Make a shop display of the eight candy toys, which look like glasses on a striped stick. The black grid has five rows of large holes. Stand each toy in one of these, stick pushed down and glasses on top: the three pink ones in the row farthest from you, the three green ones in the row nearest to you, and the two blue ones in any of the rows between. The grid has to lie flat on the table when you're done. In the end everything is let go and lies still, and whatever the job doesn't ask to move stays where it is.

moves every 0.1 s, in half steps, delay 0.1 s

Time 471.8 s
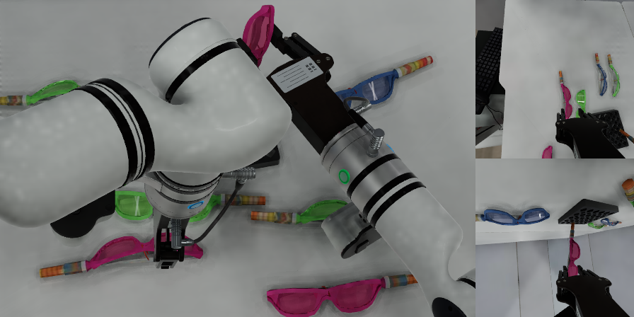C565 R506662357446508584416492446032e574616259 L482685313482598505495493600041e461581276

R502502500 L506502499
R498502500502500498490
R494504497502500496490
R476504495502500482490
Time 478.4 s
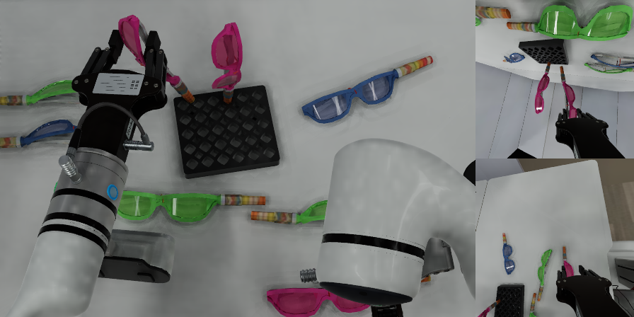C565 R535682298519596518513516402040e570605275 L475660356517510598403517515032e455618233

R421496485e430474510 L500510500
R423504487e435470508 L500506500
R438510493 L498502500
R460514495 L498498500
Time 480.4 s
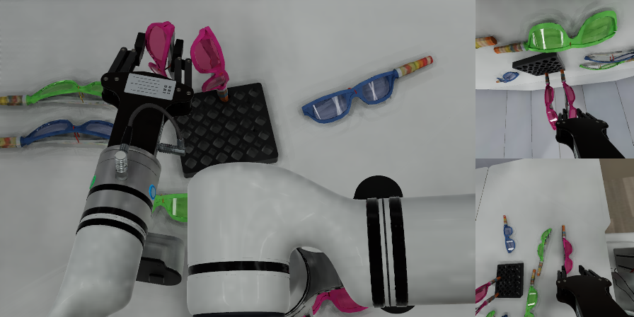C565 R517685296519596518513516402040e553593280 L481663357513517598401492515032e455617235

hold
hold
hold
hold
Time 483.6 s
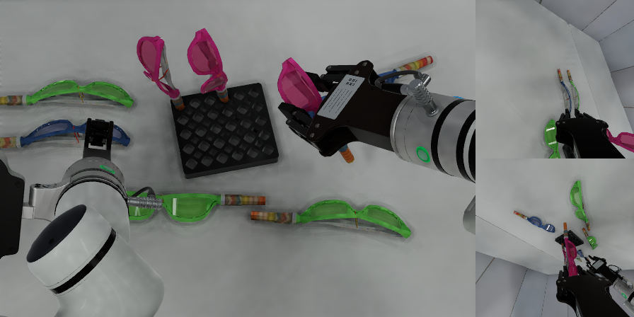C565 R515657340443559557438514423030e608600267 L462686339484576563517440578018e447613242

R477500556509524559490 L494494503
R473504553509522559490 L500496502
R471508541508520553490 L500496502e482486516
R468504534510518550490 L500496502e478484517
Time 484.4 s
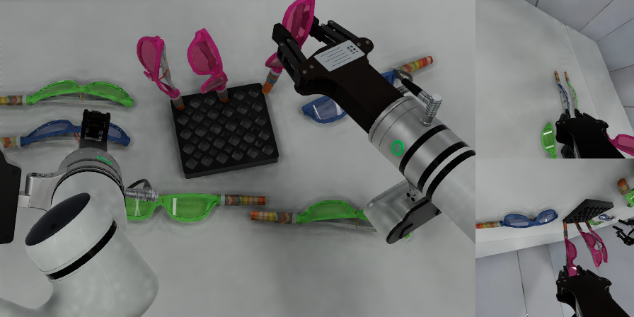C565 R514660360442514580419478445030e585616257 L461685340483576563519440578018e444610246

R484486498
R488490501
R488488501
R490488501
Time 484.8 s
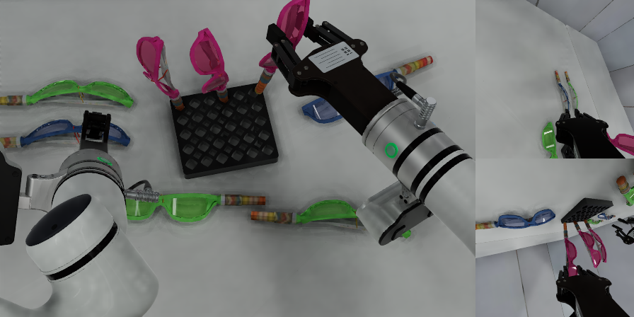C565 R513660360442512580419478445030e583616257 L461685340483576563519440578018e444610246

R492492499
R496494500
hold
hold
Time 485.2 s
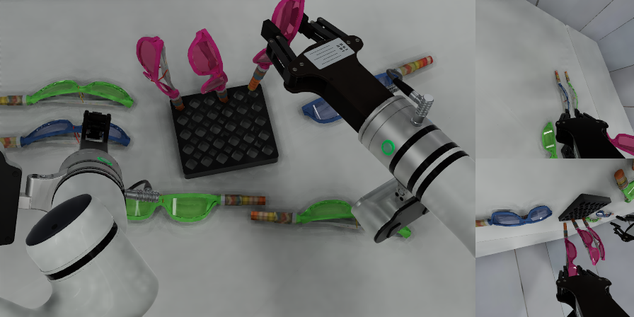C565 R512658360441511580420477444030e583616257 L461685340483576563519440578018e444610246

hold
hold
R500510498
R498516498
R494514497
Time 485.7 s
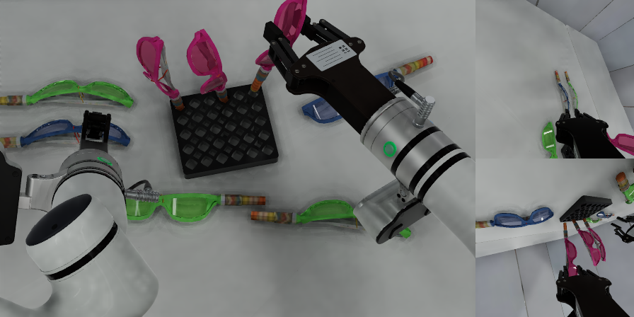C565 R513660360441512580420477445030e583616258 L461685340483576563519440578018e444610246

R492506497
R498506498
R500500500
R502500500
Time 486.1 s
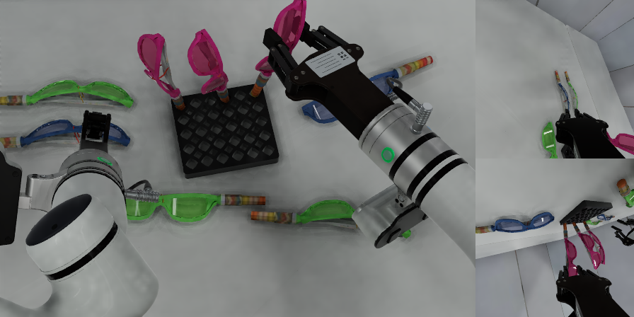C565 R512662360441511580420477444030e581616259 L461685340483576563519440578018e444610246

R504500500
R504502500
R502502500
R498502500e505496509
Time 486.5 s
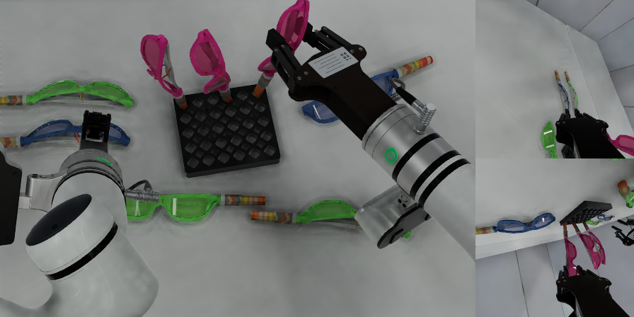C565 R513662360441511580420477444030e581616259 L461685340483576563519440578018e444610246

R494504499498500498490e505496507
R484504500502500484490
R471506492506500470490
R467510490503502472490
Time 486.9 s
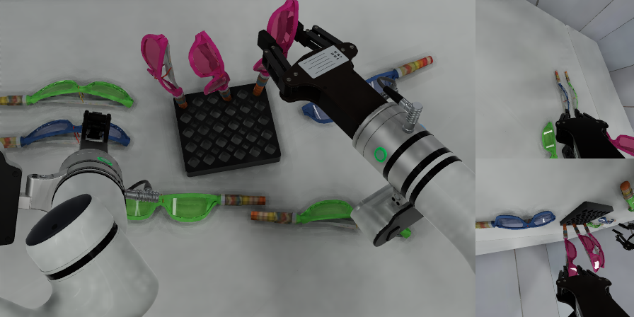C565 R510662360442515580419486443030e581616259 L461685340483576563519440578018e444610246

R465512488501500476490
R477510491500500486490
R491506495
R498504498
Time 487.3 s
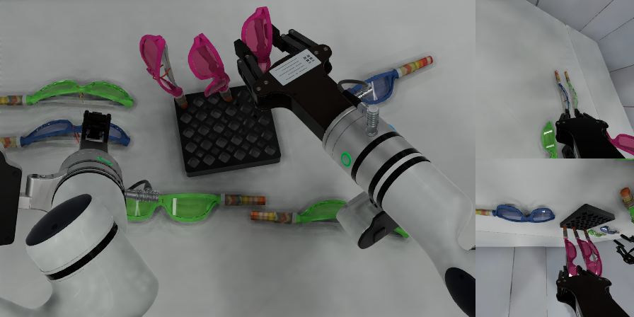C565 R505664358445521580417499444030e579618255 L461685340483576563519440578018e444610246

hold
hold
hold
R500502500500500500514 L496518516
R500502500500500500509 L492536531
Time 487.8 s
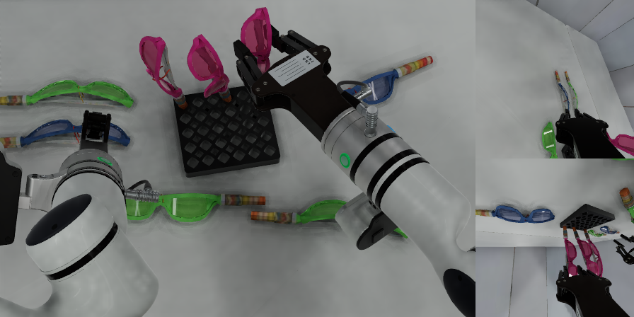C565 R505664358445521581417498444031e579618254 L461686340483576563519440578018e444610247

R500502498500500500506 L496534530
R500498496 L505526527
R510496485 L506518517e509486523
R517498476 L507510509e500486518
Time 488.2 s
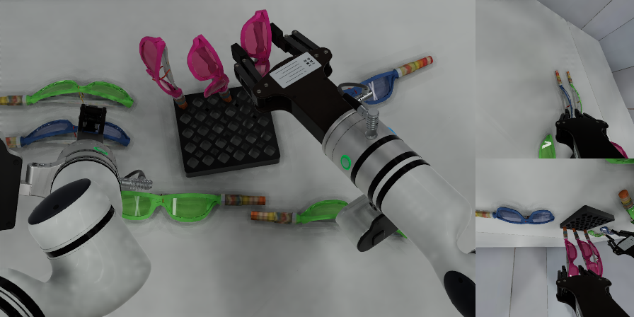C565 R505664357445521581417498444038e579618253 L459692346483576562518440578018e448608251

R531506461498500496500 L501502510502502500493
R534508448499498492500 L495504507502500500493
R541512444499488474500 L500504504502500500490
R545518447498480453500 L504504502500500500494
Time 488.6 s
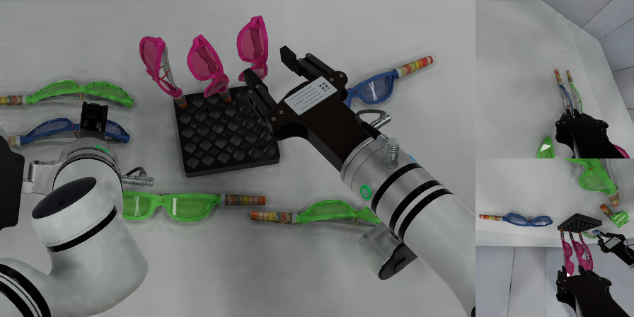C565 R509663348443524579419503441038e586620245 L459693347483575563518439577011e448607254

R549520460498478445500 L504504500e499490512
R545526463499478443500 L504504498e495490511
R543524475501476444500 L502502498
R539524480498476445500 L502500496
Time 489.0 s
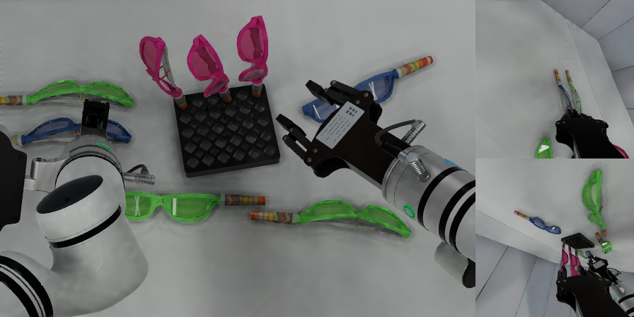C565 R517667340445547569437530429038e597617243 L459693348483575564519439577006e448605255

R537520492500476446500e518480549 L505476491503498490500
R532518500500476446500e505480555 L508452487506494481500
R528522505498476447500 L500436482510486465500e418492464
R523520511500474448500 L503428478514482451500e414492447
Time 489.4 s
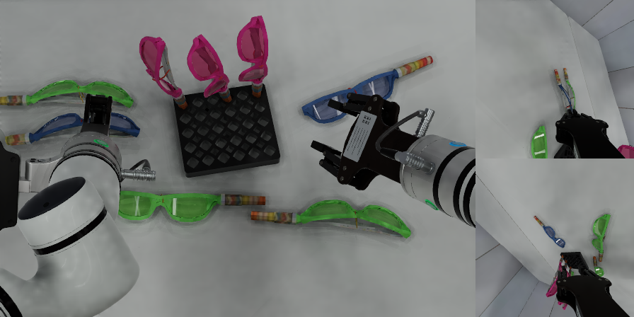C565 R525673337457568559467549420038e601613253 L463686347490574566509435575006e441606251

R522522521500476448500 L503430474516482448500
R519522524500476448500 L507436473514480447500
R513520530500474448500 L517446472514482447500
R508520533500474448500 L523450475517484446500
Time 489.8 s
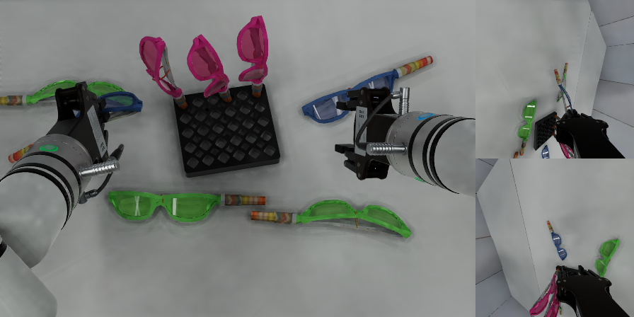C565 R530678341476582553503555416038e595606269 L466670343509566575472430565006e429607238

R500516534501478454500e417474551 L523460477515482445500
R492514531501480460500e415478534 L527464479515482445500
R491514525499486474500 L534470484517484444500
R487510523500492484500 L533476490515484443500
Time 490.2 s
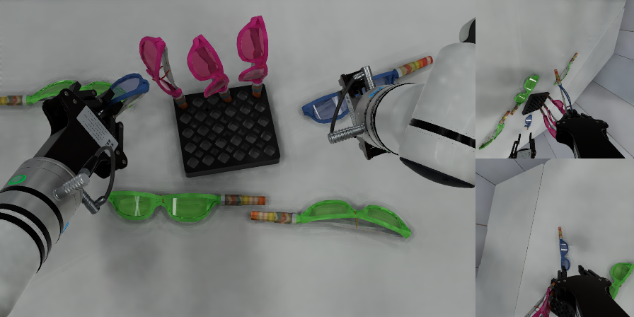C565 R532683348496586551533549419038e581600279 L471660339522549584438440551006e430611222

R492506513501496492500 L531486496515482443500
R490500503 L532490502517482444500
R496500500 L531500510515482441500
L530502520517484442500
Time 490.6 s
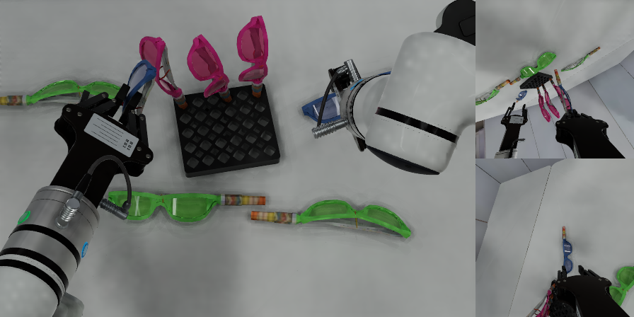C565 R531684350500586551538547420038e575599281 L476658340526529592413465535006e441617214

L527506525516486450500
Re503490508 L526506531513488455500e558510553
Re503488510 L525502527512492465500
R502496504 L528500521509496477500
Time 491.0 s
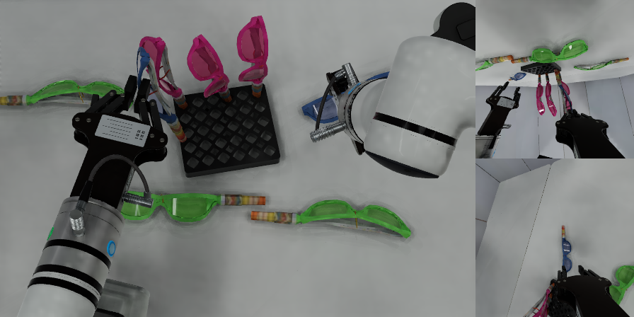C565 R531684350499586550538547420038e575598282 L478661344521511597403494522006e452619221

L518496514506500487500
L511492505
L506496501
L504498500
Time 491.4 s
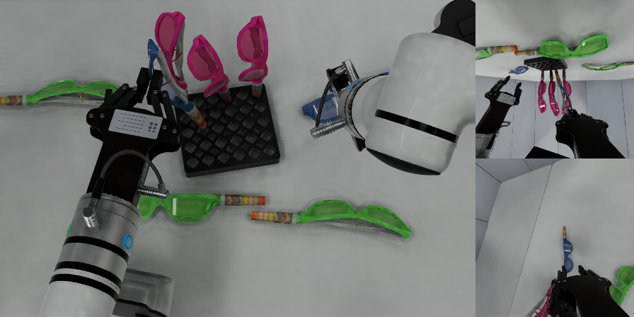C565 R531684350499586551538547420038e575597282 L480660347521506598402501521006e454619227

hold
L504500500
hold
hold
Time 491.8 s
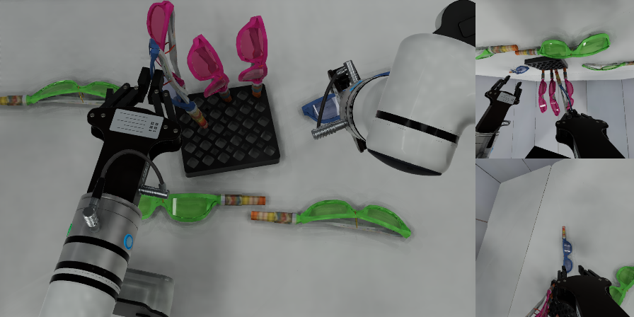C565 R531684350500586551538547420038e575597282 L480660347521506598402502521006e454619227

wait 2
L500508498
L498518496500498498500
L500516496
L504508500
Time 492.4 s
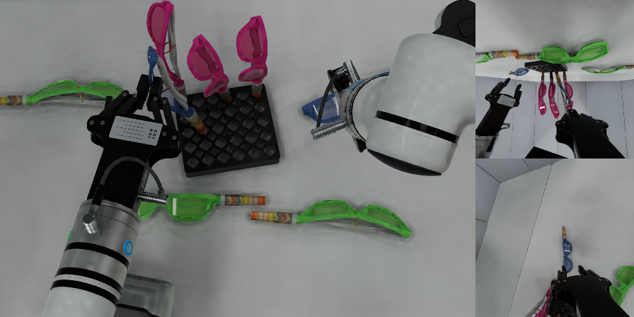C565 R531684350499586551538547420038e575597282 L480663346521506598402502521006e454619229

L502506500
L498502500
L496500500
L494502499
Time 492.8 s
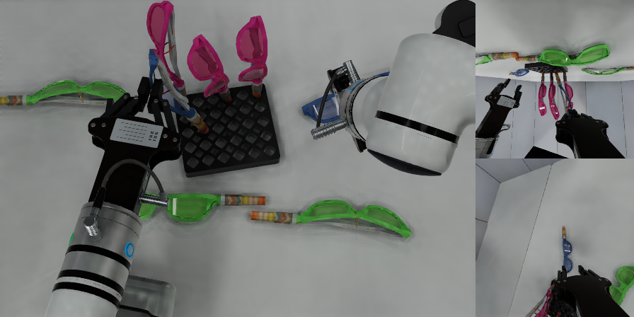C565 R531684350499586551538547420038e575597282 L480664346521505598402503521006e454618231

L496502500
L498504500
L500504500
L504504500500500504500
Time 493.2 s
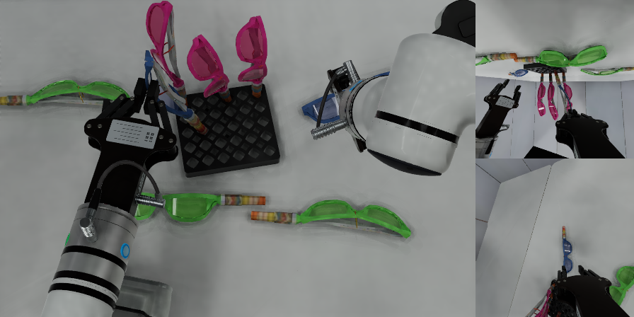C565 R531684350499586551538547420038e575597282 L479664346521505598402502521006e454618231

L520500502496500516500e492502485
L534498504495500528500e495506473
L532502504493500525500
L528508503491498525500
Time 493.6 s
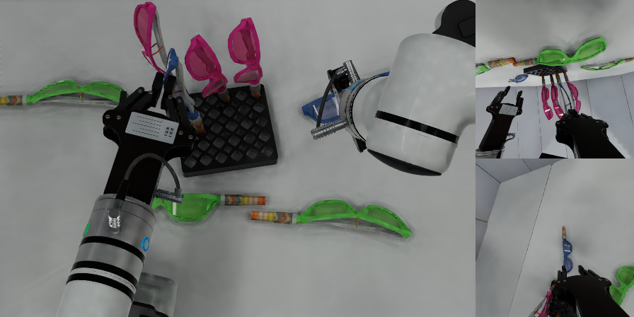C565 R531684350499586551538547420038e575597282 L484664347520510597403487522005e454618229

L520506500497498512500
L508508497
L500506500
hold
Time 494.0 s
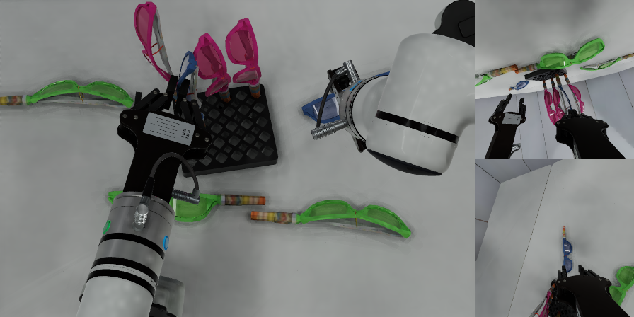C565 R531684350499586551538547420038e575597282 L486665347518514597404480521005e454619229

hold
hold
hold
R500522514500502502500 L502500500498500500509
R499542526 L502500500498500500509
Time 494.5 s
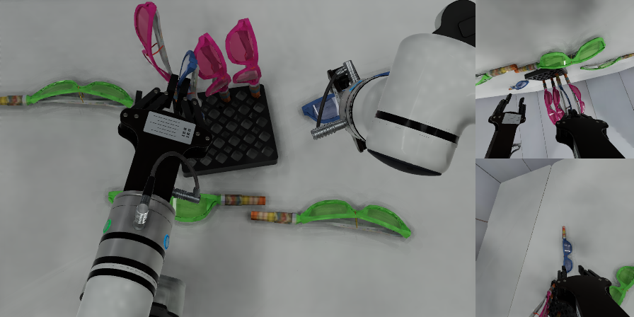C565 R531685351499586551538547420038e574597282 L487665347519514597404480521006e454619229

R496542520 L498500498500500500507
R488534515 L497502496
R491522509 L496500481
R494512503 L493498471
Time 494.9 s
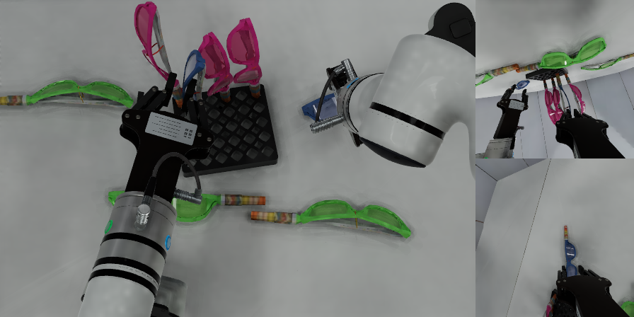C565 R532692355500586551537547420038e568597281 L487665346519514597404481521013e454619227

R492506501498500500495 L485504460497502508500e468500462
R498506500498502500495 L479508453494504515500e459498453
R492504499 L466514462488510531500
R496508500 L465518470484516548500
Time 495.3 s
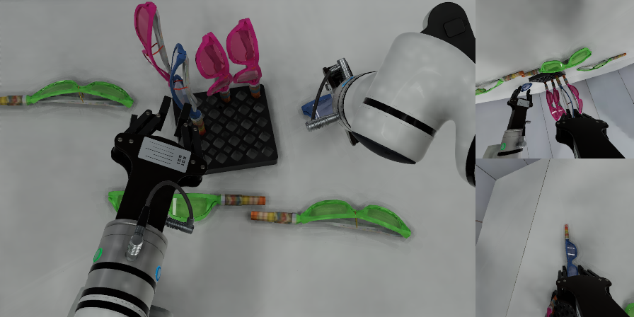C565 R531693356500586550537547420035e565597281 L485665339521518596407472525013e450619220

R498506500500500500493 L460520483481516554500
R496504498500500500493 L463524490479518554500
R498504498500498500486 L468522502482518552500
R500502498500498500486 L469524510482520552500
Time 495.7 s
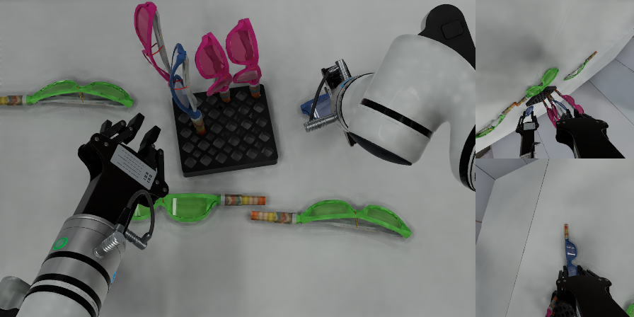C565 R530694356500586550537547420031e564597281 L477669336521539590430442541013e450619213

R503480492499504510486e548494516 L472526519482520552500e505502541
R508460487498510518493e584492518 L470522529483520554500e485498557
R522442488498518532493 L465520536485522559500
R526434487499524544493 L461522540485522559500
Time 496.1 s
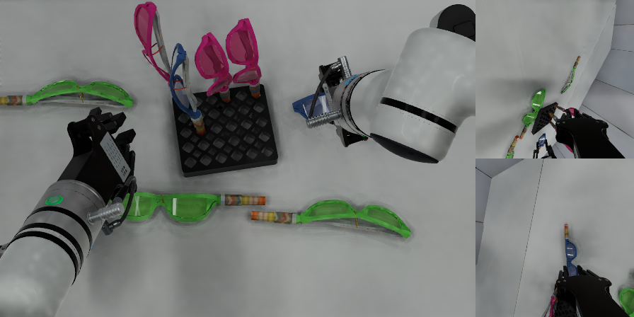C565 R528688354491586550528550418030e575596282 L470676340514557581462428558013e452619221

R528436483500524546490 L469524541483522556500
R526444481499526546490 L473522541483520556500e475472592
R515448478498524548490 L479516538486518551500e473466587
R511450477498524550490 L475508537490520549500
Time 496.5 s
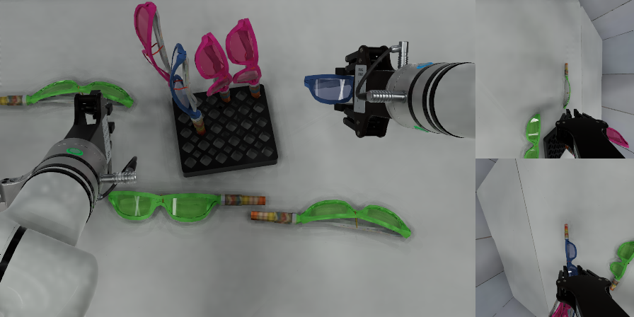C565 R529674350470579553494554416030e597599276 L464683347500570571500429570013e450616237

R507458477498524550490e554538418 L485506528494512536500
R503462478498524550490e537542414 L495506522495508522500
R493468475496524552490 L503504510497504510500e490480531
R488470478496524552490 L502496504e480484520
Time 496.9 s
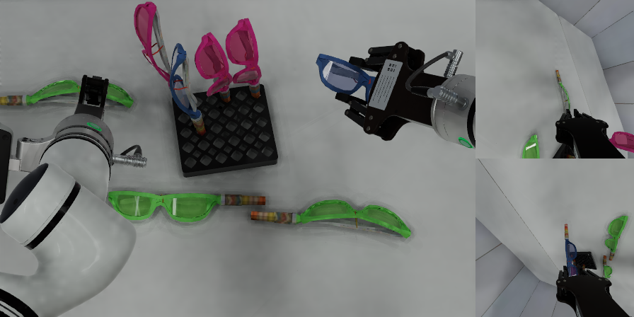C565 R529664346452565559461544419030e607606260 L462685352490573568520435573013e451611247

R484474484498524552490 L491492505
R479478487498524552490 L492496503
R474486495498526552490
R470490498498524552490 Le485490508
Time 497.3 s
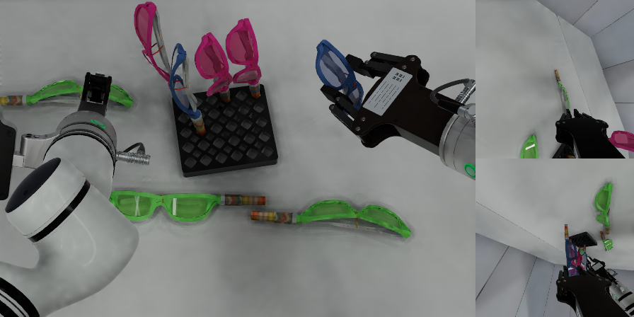C565 R525658344442545568435523428030e607612247 L462685352489573568521435573013e448609250

R463496504498524554490 Le483488510
R464498514498524552490 L494494503
R460500517499522546490
R457498523501518542490
